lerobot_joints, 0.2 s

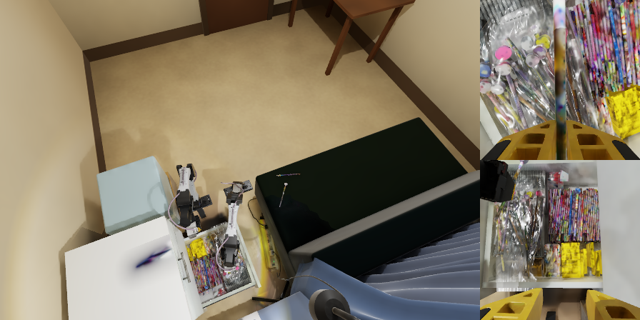R joints -14 66 84 -76 -5 -10, 251 -206 480, 54 -4 -84, -3 -100 2, 30. L joints -27 129 114 -60 9 -10, 436 -82 282, 17 -24 -96, -31 -93 18, 5. Camera 609 -64 1914, -43 17 -89, 36 93 0
{"right_j1.pos": -13.7, "right_j2.pos": 65.9, "right_j3.pos": 83.5, "right_j4.pos": -75.7, "right_j5.pos": -4.6, "right_j6.pos": -10.4, "right_grip.pos": 32, "left_j1.pos": -26.5, "left_j2.pos": 128.6, "left_j3.pos": 113.7, "left_j4.pos": -60.4, "left_j5.pos": 8.7, "left_j6.pos": -10.3, "left_grip.pos": 5}

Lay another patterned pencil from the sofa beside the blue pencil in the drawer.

{"right_j1.pos": -19.7, "right_j2.pos": 60.9, "right_j3.pos": 81.4, "right_j4.pos": -79.6, "right_j5.pos": -10.1, "right_j6.pos": -16.4, "right_grip.pos": 32, "left_j1.pos": -30.6, "left_j2.pos": 132.7, "left_j3.pos": 114.8, "left_j4.pos": -56.8, "left_j5.pos": 6.4, "left_j6.pos": -19.1, "left_grip.pos": 0}
